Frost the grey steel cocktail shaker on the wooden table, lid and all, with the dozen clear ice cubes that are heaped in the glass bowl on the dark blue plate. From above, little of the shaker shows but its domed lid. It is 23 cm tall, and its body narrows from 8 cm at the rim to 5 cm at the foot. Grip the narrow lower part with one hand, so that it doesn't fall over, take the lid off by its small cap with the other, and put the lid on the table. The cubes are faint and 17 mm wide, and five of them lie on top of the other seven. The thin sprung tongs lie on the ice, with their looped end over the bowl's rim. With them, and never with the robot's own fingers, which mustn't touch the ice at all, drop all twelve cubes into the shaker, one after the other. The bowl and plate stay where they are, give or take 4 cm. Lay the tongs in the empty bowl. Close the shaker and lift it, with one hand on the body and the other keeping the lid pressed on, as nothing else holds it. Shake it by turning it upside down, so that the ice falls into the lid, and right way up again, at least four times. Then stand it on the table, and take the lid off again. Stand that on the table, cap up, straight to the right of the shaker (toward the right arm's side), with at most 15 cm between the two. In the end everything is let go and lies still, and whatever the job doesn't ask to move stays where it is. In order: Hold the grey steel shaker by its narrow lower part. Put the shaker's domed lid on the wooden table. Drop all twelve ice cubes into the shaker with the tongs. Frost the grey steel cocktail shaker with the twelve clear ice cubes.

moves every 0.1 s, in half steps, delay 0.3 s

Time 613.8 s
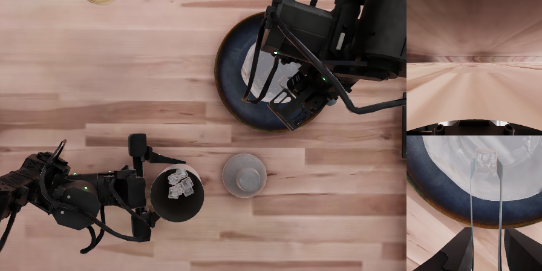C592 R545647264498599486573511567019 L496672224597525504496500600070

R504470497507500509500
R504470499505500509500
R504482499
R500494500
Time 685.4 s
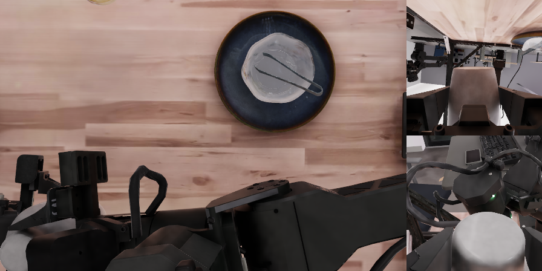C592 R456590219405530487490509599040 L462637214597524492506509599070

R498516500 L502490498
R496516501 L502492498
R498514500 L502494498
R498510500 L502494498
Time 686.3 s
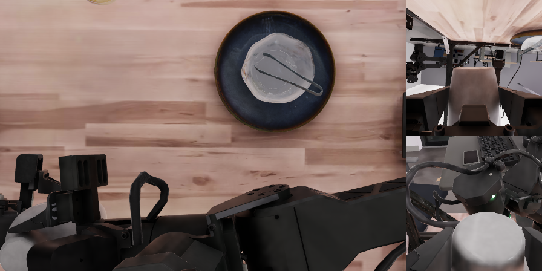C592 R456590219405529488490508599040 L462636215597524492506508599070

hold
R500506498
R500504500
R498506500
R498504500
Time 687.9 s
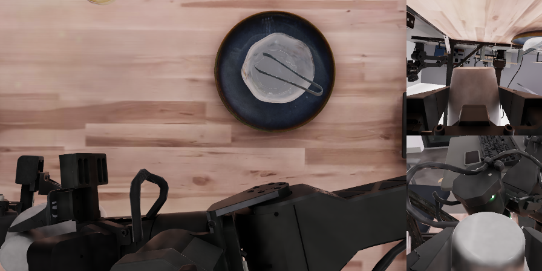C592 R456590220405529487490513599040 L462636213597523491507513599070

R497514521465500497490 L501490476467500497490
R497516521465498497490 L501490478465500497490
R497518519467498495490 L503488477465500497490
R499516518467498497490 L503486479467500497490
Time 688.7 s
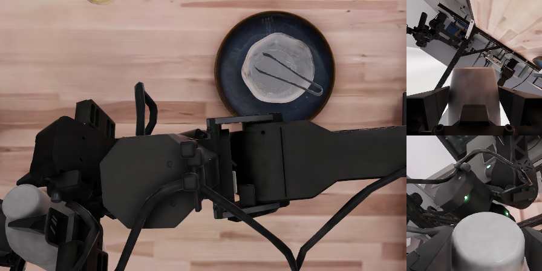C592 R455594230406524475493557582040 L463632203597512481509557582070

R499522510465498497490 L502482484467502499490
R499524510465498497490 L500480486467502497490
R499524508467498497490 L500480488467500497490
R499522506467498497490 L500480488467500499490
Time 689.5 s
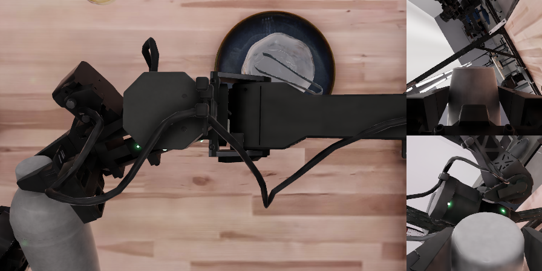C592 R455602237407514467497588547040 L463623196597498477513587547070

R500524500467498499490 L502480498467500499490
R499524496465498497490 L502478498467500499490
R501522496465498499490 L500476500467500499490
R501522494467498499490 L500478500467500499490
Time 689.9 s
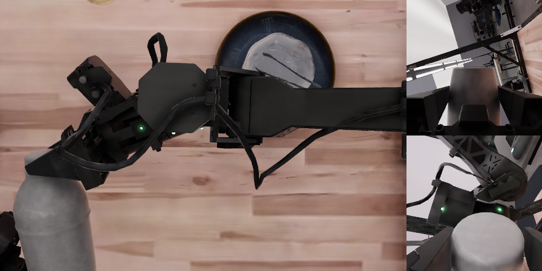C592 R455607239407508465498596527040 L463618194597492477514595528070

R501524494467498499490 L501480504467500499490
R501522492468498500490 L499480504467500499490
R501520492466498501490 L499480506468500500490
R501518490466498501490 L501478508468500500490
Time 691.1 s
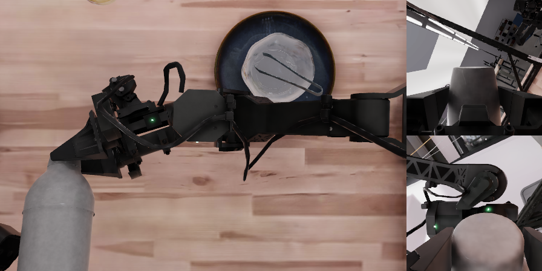C592 R455624237406488468503589455040 L462602197596475489518588456070

R501510480466500501490 L501486518470500500490
R501506480466498503490 L501488520470500500490
R501504480468498502490 L501490520470500500490
R502498484480500503490 L500498512482500501490
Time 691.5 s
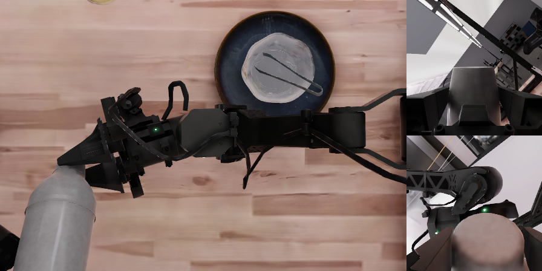C592 R455628234406483472504578437040 L462598200596473494518577439070

R502498486482500503490 L499498510484502500490
R502496486478498503490 L500496514480502501490
R502498484478498503490 L500498514480500501490
R500496484480500503490 L502500512484500502490
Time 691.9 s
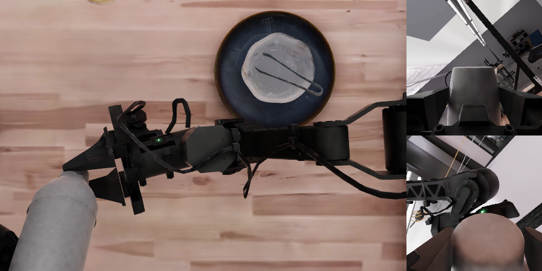C592 R455631231405478477504563423040 L462594203596471500519562424070

R500494486482500503490 L501500510486500502490
R502494484482498503490 L499500510484502500490
R500492488484498502490 L499500510486500500490
R501490490486500504490 L501502510488500502490
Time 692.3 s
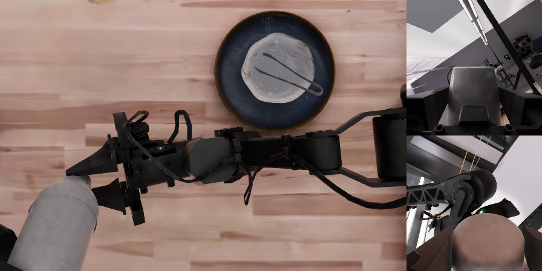C592 R455633229405475481504551414040 L462593206596471504519550416070

R501492490486500504490 L501504508490500501490
R501490490488500504490 L501504506490502501490
R501488490488500504490 L501504506492502501490
R501488492488500504490 L501504506492500501490
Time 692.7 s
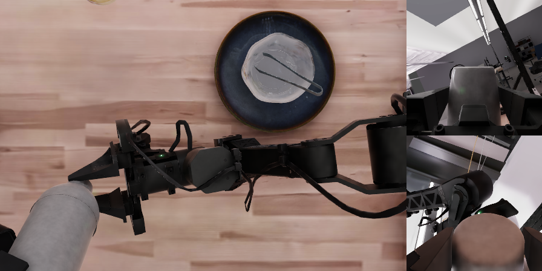C592 R456634226405474484504542409040 L462591209596471507519540411070

R501488492488500504490 L501506506494500503490
R501486494492500503490 L501506504
R501486494494500503490 L502506502496500503490
R501488494492500503490 L503506504494500501490
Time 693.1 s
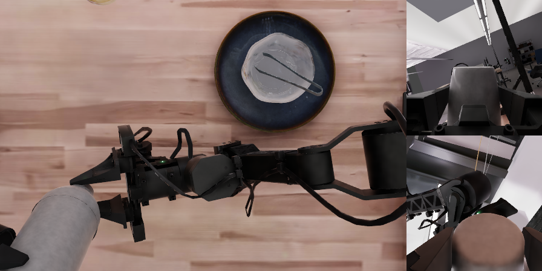C592 R456635225405473486504535406040 L462591210595472509519534408070

R501488490488498504490 L501504506492502501490
R501486490488498504490 L501506506492502501490
R501488492488500504490 L501506504492500501490
R499488492488500504490 L501504506492500501490
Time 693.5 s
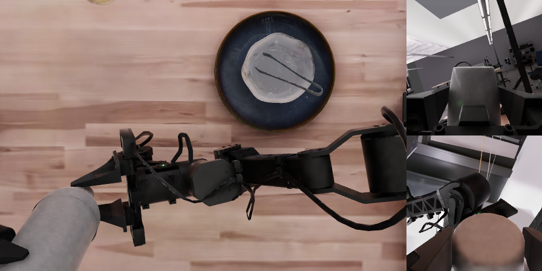C592 R456635224404473488504530405040 L462590211595472510519529406070

R499488492490500503490 L501506506494500503490
R499486496495500505490 L502506502
R500486500 L502506498
R502486500 L502506498
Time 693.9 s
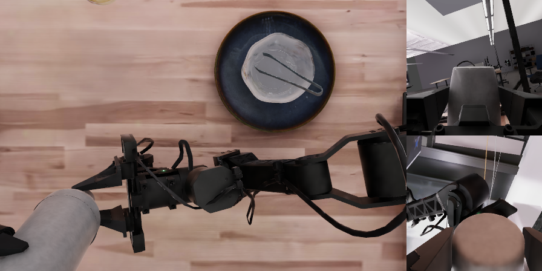C592 R456636222404472490504523403040 L462590213595473512518522404070

R500486500 L502508498
R500486500 L502508498
R500486500 L500506498
R500492500 L500504498
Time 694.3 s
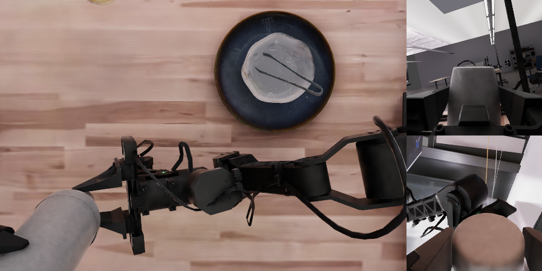C592 R456636222405472490503522402040 L462590213596473513519521404070

R500494500 L502506498
R500496500
R500496500
R500496500
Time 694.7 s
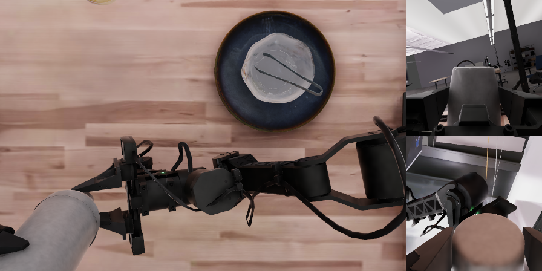C592 R456636222405472490504522402040 L462590213596473512518521404070

R500496500
hold
R501494510514500500490 L501504490514500500490
R501492520528500500490 L501506480526500500490
R499490524535500501490 L501508476535498501490
R499490522535500501490 L501508478535498501490
R499490520535500501490 L501510478535498501490
R499488520535500501490 L501512478533498501490
R501488518535500501490 L501514478533498501490
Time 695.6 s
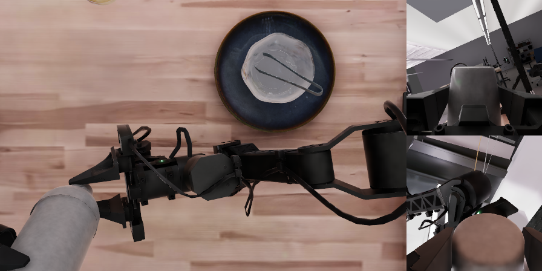C592 R455634226405474485504539408040 L462592209596472507518538409070

R501488518535500501490 L501514480533498501490
R500488516535500501490 L501516482535498501490
R500486514535500501490 L501516482535498501490
R500482514535500501490 L504518483533498501490
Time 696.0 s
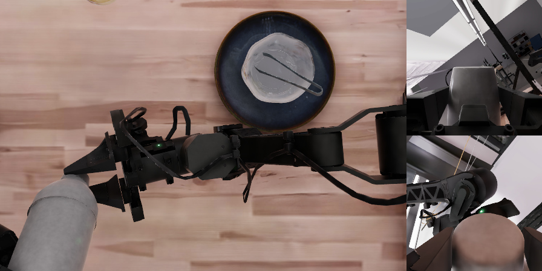C592 R455632230405477478504559419040 L462594204596471501518559421070

R500484512534498499490 L502516484532498500490
R499484510532498500490 L502518486533498501490
R499482508533500501490 L502520488533498501490
R501482506535500501490 L502520488533498501490
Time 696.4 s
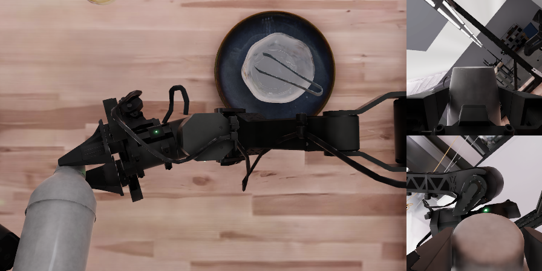C592 R455628234406482473504576436040 L462598200596473495518576437070

R501480506535498501490 L501520490533498501490
R501480506534498499490 L501522492533498501490
R500482502534498499490 L503522492533498501490
R500482500535498501490 L503522492535498501490
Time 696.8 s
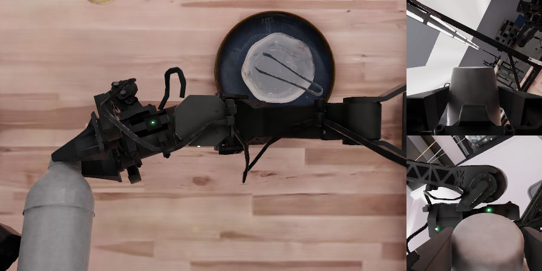C592 R455624237406487469503589455040 L462602197596476489517588457070

R500480500535498501490 L501522496533498501490
R502480498534498499490 L502522498532498500490
R501482496534500499490 L502522498533498501490
R501482494533498501490 L502522500533498501490
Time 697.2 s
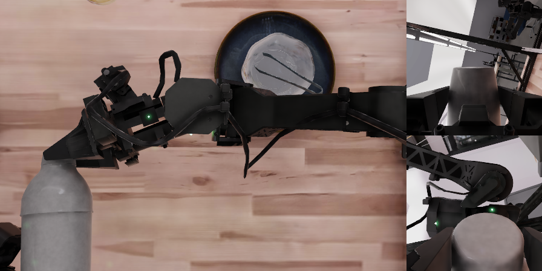C592 R454618239406494466502597478040 L463607195597480484517596479070

R501482492533498501490 L500522502533500501490
R501482492534498499490 L501520504532498500490
R500484488534498499490 L501520504533498501490
R500484488534498499490 L501520506533498501490
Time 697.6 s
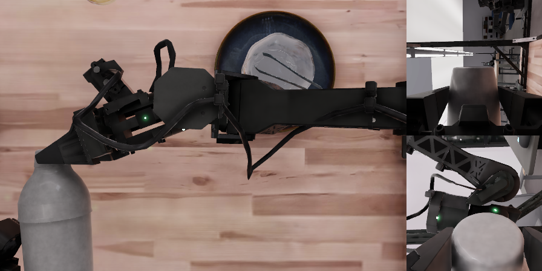C592 R454613240406501465500600501040 L463613194597485480515599502070

R500486486534498499490 L501522506533498501490
R502486484534498499490 L501520508532498500490
R502486484532498500490 L501518510531498502490
R502490484532498500490 L501518510531498502490
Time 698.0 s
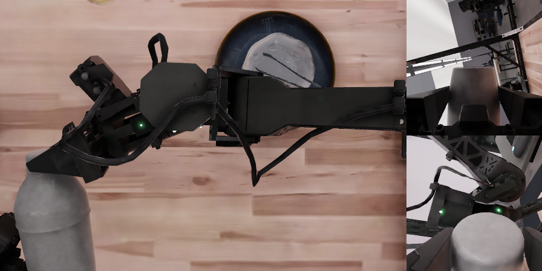C592 R454608239407508465499597525040 L463618194597492478514596526070

R501490482534498499490 L502518514533498501490
R501490480534498499490 L500518514533498501490
R501490480534498499490 L500516516533498501490
R501494480532498500490 L500514516531498502490
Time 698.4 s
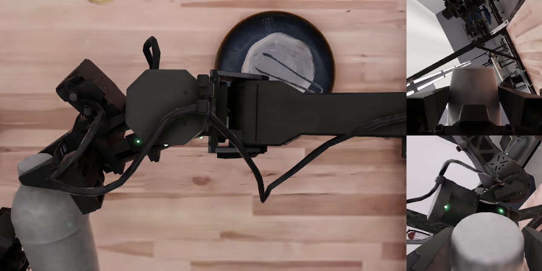C592 R454603237407514467498590544040 L463623196597498478512589545070

R501494480532498500490 L501514518533498501490
R501496478534498499490 L499512518532498500490
R501496478534500499490 L499510518530500500490
R501500476534500499490 L499508520531500502490
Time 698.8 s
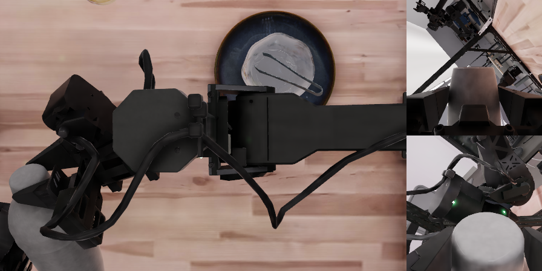C592 R455598234407520470495575566040 L463628199598506479510574567070

R501500478532500500490 L501508520531498502490
R500508484520498497490 L500502512518498499490
R498510486518500497490 L500500512516500500490
R500508484520500497490 L500500514518500499490
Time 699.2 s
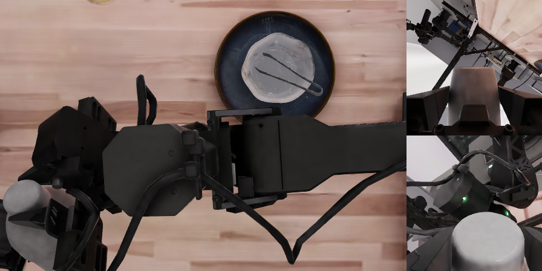C592 R455594230406524475493557582040 L463632203597512481509556582070

R500508484522500497490 L500500514520498501490
R500510484520500497490 L500498512518498499490
R500510486518500497490 L500498512516500500490
R498512486518500497490 L500496512516500500490
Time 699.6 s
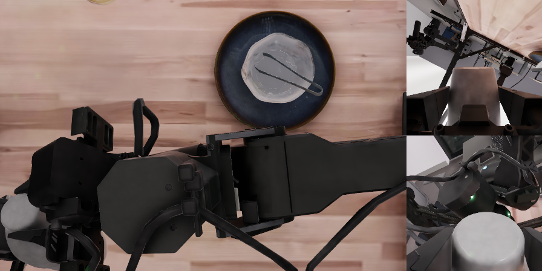C592 R455593227406527478492545589040 L462634206597516484508543590070

R498512488516500498490 L499498510512500500490
R498514488514500498490 L501496508510500499490
R499514490514500498490 L501494508510500499490
R499514490514500496490 L501494508510500499490
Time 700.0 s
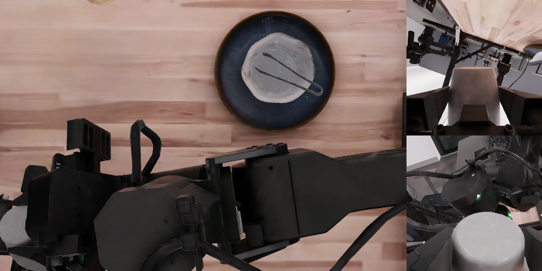C592 R456592225406528481491533594040 L462635209597519486507532594070

R499514492512500496490 L501494506510500499490
R499514492510500497490 L501494506508500499490
R499514492510500497490 L499494506508500499490
R499516494508500497490 L501492504
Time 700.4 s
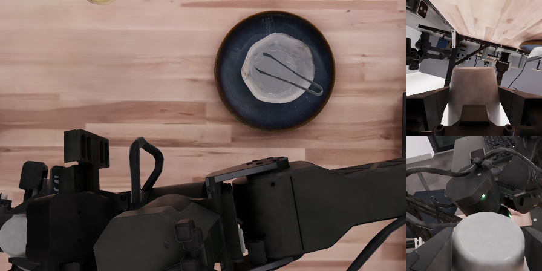C592 R456591223406529484491525596040 L462636211597521488507524597070

R497516494508500497490 L500492502504500499490
R497516492510500497490 L501494504506500499490
R499514492512500496490 L501492506508500499490
R499516492512500496490 L501492506508500499490
